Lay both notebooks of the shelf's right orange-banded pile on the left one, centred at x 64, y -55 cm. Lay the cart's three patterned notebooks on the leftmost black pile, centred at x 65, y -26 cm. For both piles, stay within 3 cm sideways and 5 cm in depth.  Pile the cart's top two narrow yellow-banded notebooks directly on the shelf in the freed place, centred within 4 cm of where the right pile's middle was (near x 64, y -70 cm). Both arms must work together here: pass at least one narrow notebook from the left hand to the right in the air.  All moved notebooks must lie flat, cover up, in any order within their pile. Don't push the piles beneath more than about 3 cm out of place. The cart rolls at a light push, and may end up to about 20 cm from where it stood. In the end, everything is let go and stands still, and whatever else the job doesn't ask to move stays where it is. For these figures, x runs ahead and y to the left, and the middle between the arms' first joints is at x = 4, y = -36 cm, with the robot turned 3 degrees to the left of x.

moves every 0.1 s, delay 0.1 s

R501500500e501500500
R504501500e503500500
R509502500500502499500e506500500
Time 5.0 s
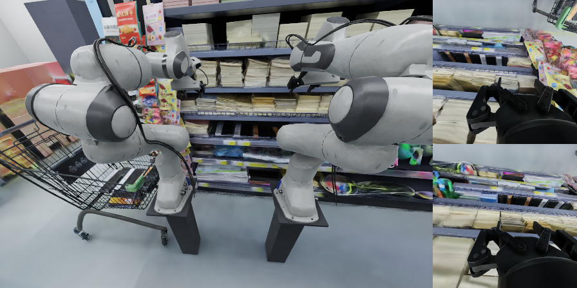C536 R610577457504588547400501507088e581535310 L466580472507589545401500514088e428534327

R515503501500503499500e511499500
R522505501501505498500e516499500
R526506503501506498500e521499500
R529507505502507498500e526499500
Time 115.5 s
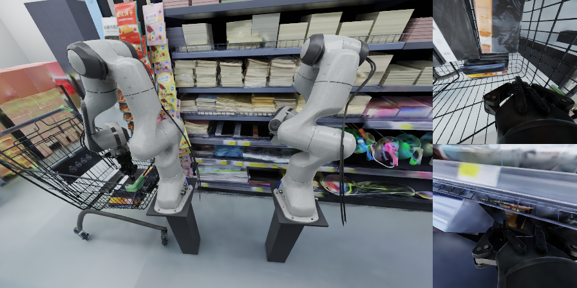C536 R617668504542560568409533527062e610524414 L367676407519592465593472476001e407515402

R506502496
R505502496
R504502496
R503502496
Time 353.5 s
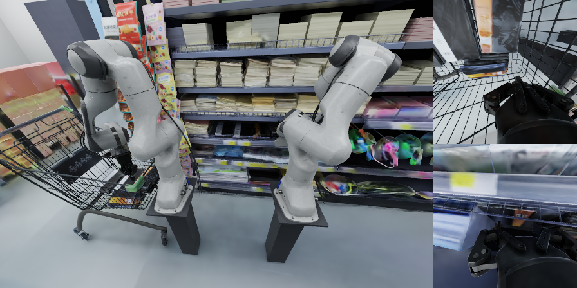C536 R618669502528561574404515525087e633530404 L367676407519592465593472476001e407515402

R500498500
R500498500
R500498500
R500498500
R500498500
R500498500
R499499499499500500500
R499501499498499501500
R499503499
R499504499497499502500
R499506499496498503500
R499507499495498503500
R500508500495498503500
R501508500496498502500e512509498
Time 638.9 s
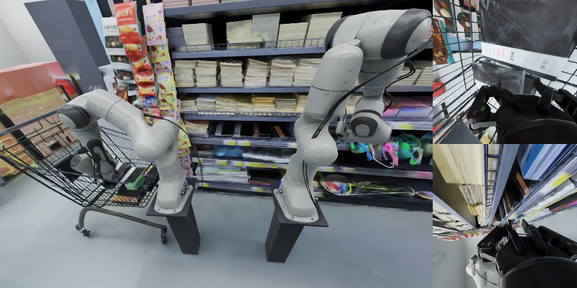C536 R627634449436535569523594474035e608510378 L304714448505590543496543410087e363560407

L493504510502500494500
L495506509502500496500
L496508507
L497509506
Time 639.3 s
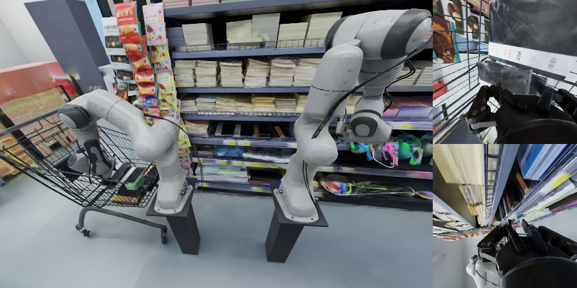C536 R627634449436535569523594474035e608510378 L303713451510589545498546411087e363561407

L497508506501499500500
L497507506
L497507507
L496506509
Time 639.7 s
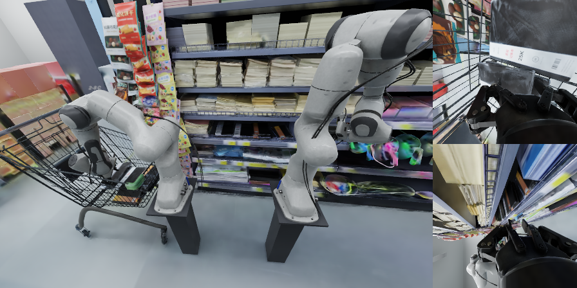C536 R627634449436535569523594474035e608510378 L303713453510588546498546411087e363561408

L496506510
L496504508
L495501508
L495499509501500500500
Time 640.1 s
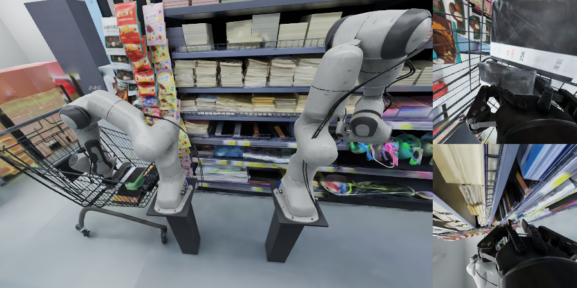C536 R627634449436535569523594474035e608510378 L303713453510588546499546411088e363562408

L495497509
L494494509
L494492510
L494489510
L493486511
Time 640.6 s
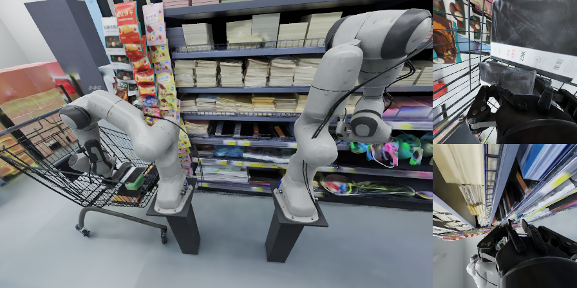C536 R627634449436535569523594474035e608510378 L303713453511588546499546411088e363561408

L493484511502500501500
L493482512
L494482513
L495481514
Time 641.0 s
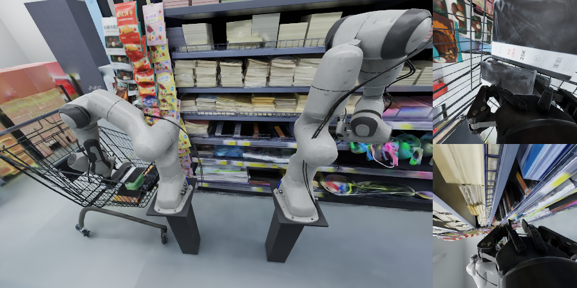C536 R627634449436535569523594474035e608510378 L302711453510588546499546411088e363560408

L496483514
L496485514
L497488513
L497490513
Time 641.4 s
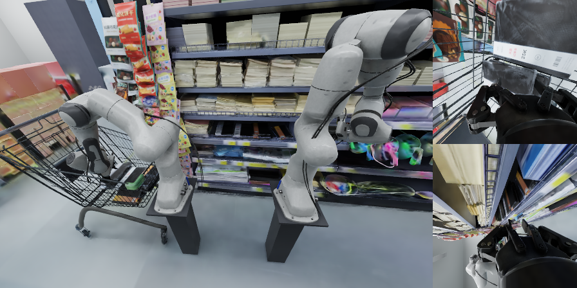C536 R627634449436535569523594474035e608510378 L302709453510588546499546411088e364559408

L497490513
L497491513
L497491513
L497491513
L497491513
L497491513
L497491513
L497491513
L497491513
L500492512
L503493511501500501500
L505494510500500501500
L507496508499499501500
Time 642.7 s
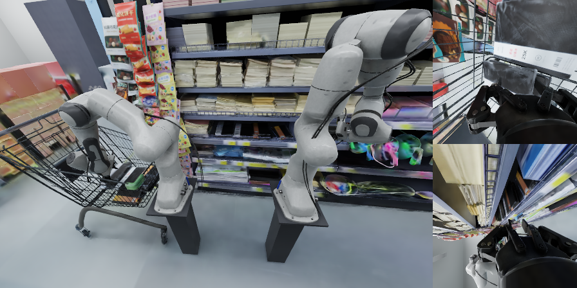C536 R627634449436535569523594474035e608510378 L303709454511588546499546411088e364559408

L506499506498499501500
L506503506497498501500
L506506505496498501500
L506509504496498501500
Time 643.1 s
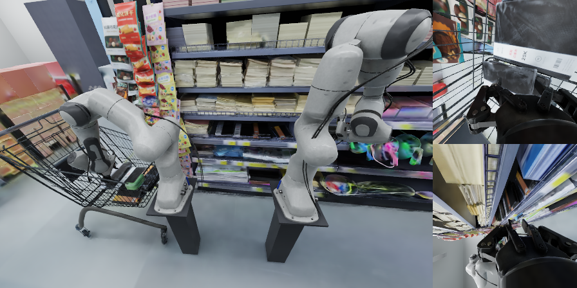C536 R627634449436535569523594474035e608510378 L303710454510589544499545411088e364559409

L506511502495498501500
L505514500494498501500
L503513497494499501500
L502513495494499501500
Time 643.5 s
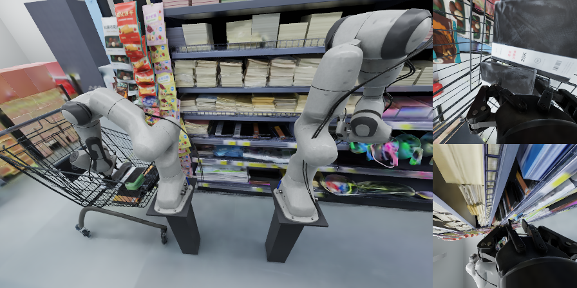C536 R627634449436535569523594474035e608510378 L304711454509591541500541409087e365559411

L502513492495499501500
L500513489495499501500
L499514487495499501500
L499515485495500502500
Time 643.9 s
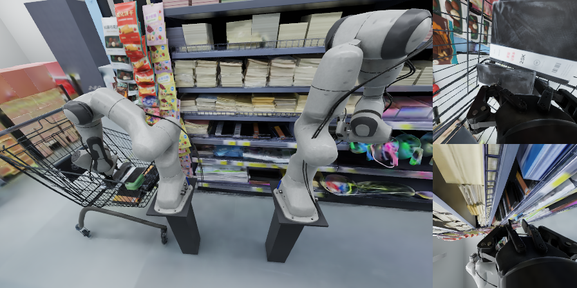C536 R627634449436535569523594474035e608510378 L305714452510592539500539408087e365560412

L498513489496500502500
L498512493496500502500
L497510497497500503500
L496508500497499503500
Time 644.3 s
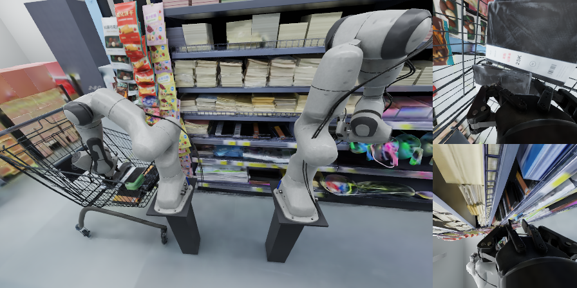C536 R627634449436535569523594474035e608510378 L306715451511592538500538408087e365561413

L495508502497499503500
L495508503497499502500
L495507504498499502500
L495507504498499502500
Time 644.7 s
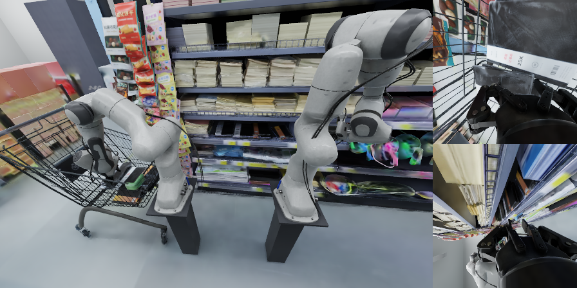C536 R627634449436535569523594474035e608510378 L306715453511592537500538407087e365561414

L495507504498499503500
L494507505499499503500
L494505504
L494503504501498502500
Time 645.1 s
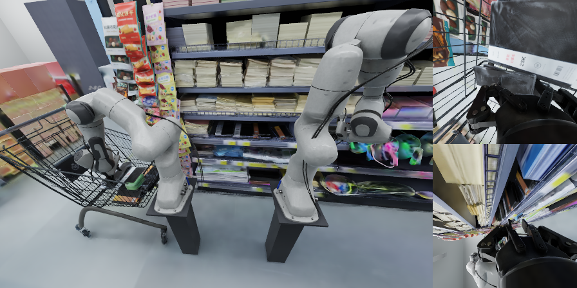C536 R627634449436535569523594474035e608510378 L307715454511592537500538407087e365561414

L493501505503498502500
L493499505504498502500
L493495506505498502500
L493491506506499502500
L492488507507499502500
L492485507507500503500
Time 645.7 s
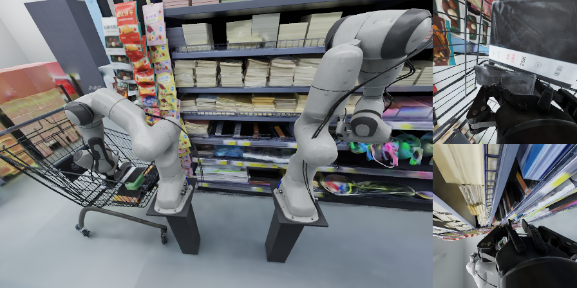C536 R627634449436535569523594474035e608510378 L306714454511591539501539408087e365561412

L493481508508500503500
L494479509508500502500
L495481509508501502500
L496484510506501502500
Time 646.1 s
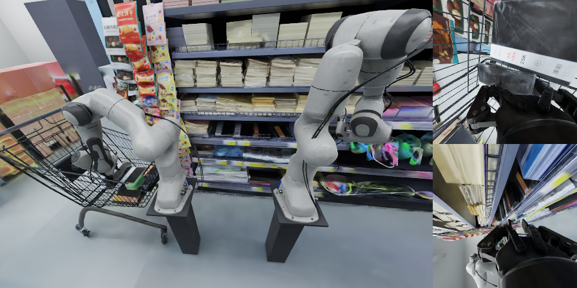C536 R627634449436535569523594474035e608510378 L305712454511590542501542409087e365560411

L497487510505501503500
L498489510505500503500
L498490510505500502500
L497490509505500502500
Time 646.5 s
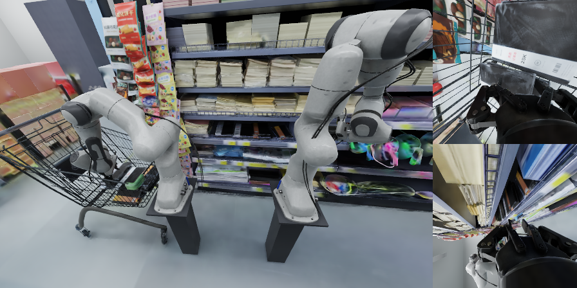C536 R627634449436535569523594474035e608510378 L305711454510590543501543410088e365559410

L497491509504501502500
L497492509503501502500
L498493509503501502500
L498494509503500502500
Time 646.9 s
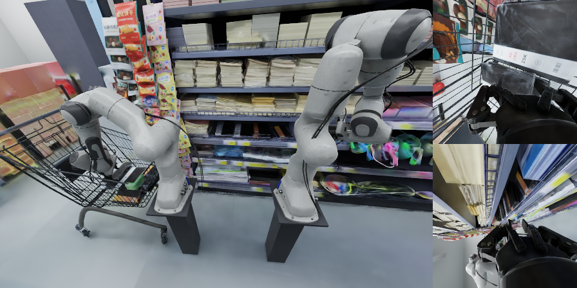C536 R627634449436535569523594474035e608510378 L305710454510589544501544410088e365558409

L498495509
L498496509
L498496509
L498496509
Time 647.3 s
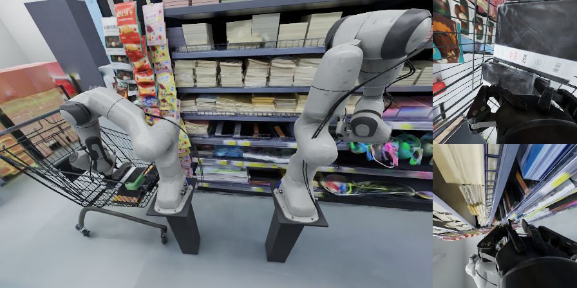C536 R627634449436535569523594474035e608510378 L305710454509589545501545411088e365558409

L498496509
L498496509
L498496509
L498496509
L498496509
L498497509
L500495509501500501500
L501494509500499501500
L503494508500498501500
L504495508499497501500
L506497508499496501500
L508498508498496501500
L510500507498495500500
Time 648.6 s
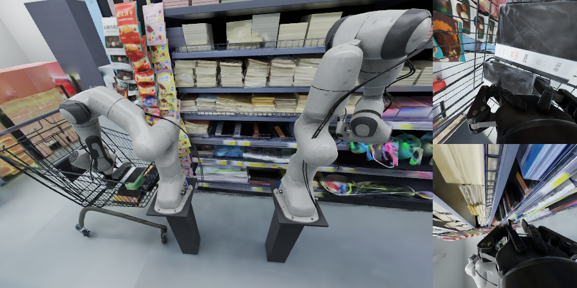C536 R627634449436535569523594474035e608510378 L304708454507589545502545411088e365557409

L512500507498496500500
L514501507498495500500
L514500507497495499500
L514500507497496499500
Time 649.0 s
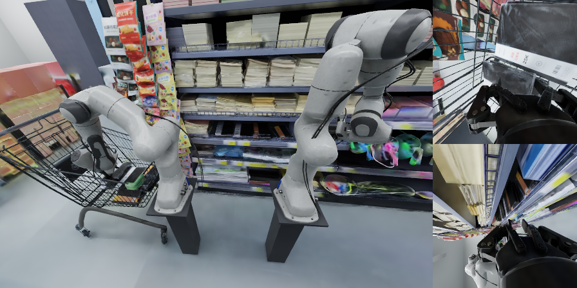C536 R627634449436535569523594474035e608510378 L306708454505590544505544410088e366556409

L513500508497496499500
L511502507497496499500
L510504507497496499500
L509506507497496499500
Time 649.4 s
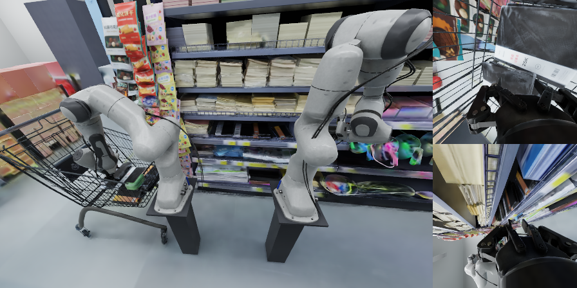C536 R627634449436535569523594474035e608510378 L307709454505591542507542409088e366555410

L509508507497496499500
L507507507498497499500
L506506507498497499500
L505505507498498499500
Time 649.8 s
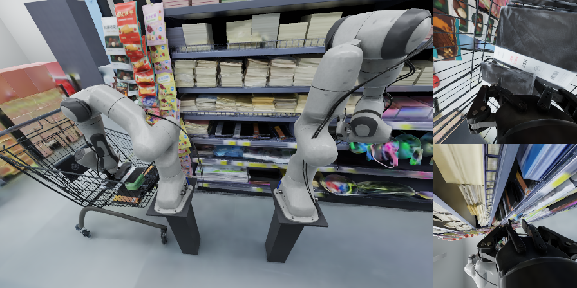C536 R627634449436535569523594474035e608510378 L308709453504591541508541409088e367555411

L505505507498498499500
L505505507
L505505507
L504505507
L503504507
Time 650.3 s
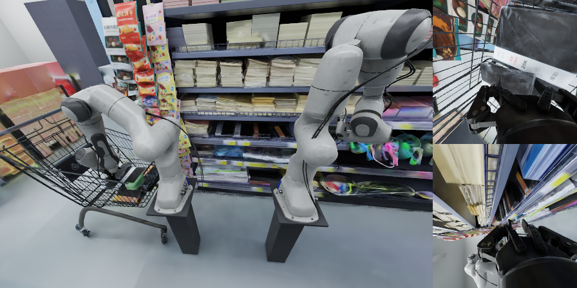C536 R627634449436535569523594474035e608510378 L309710453504591540509540409088e367555411

L503504507
L502503507
L502503506
L501503505
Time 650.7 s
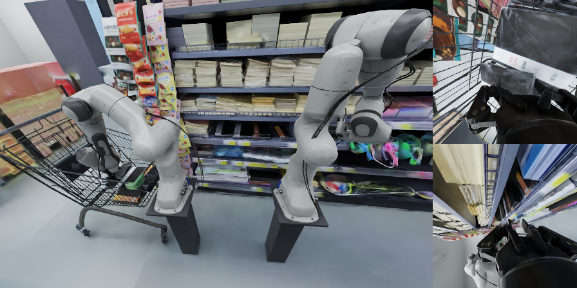C536 R627634449436535569523594474035e608510378 L309710454504591540509540409088e367555412

L501503504
L501503504
L501503504
L501503504
L501503504
L501503504
L501503504
L501503504
L501503504
L500504502
L500505501
L500505499
L500506498
L498504494498499500500
L496503490
L489505487497500500500
L484506485496500500500
L481507484496500500500
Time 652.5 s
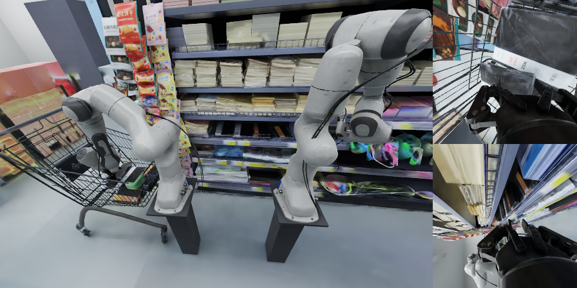C536 R627634449436535569523594474035e608510378 L309710454504592540510539409087e367555412

L484512484496500499500
L488517482496501499500
L492520481496501499500
L493521481496501499500
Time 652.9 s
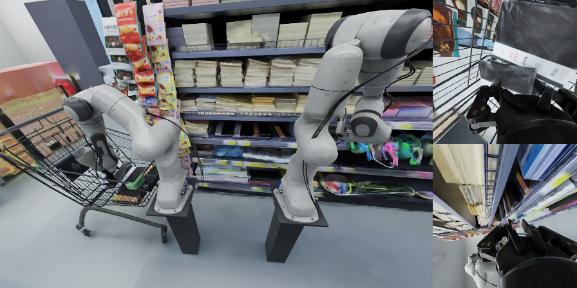C536 R627634449436535569523594474035e608510378 L306710453504592539510538408087e367556413

L493519483496501499500
L493518485496501499500
L493516486497501500500
L494516486497501500500
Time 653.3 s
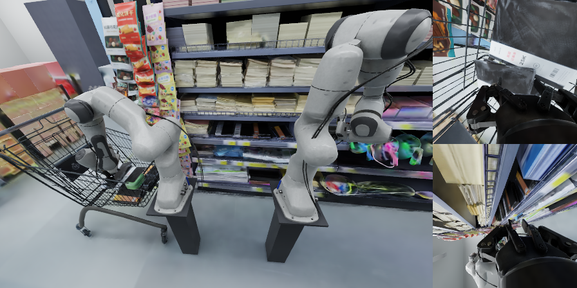C536 R627634449436535569523594474035e608510378 L306713453504592538510537408087e366559414

L494514485497501500500
L494512485497501500500
L495512484497501500500
L495512484497501500500
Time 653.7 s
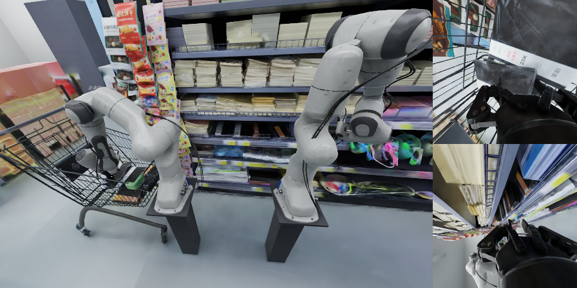C536 R627634449436535569523594474035e608510378 L305714453504592538510537408087e366560414

L495512484497501500500
L495512484497501500500
L496511486
L498508490
L499504495
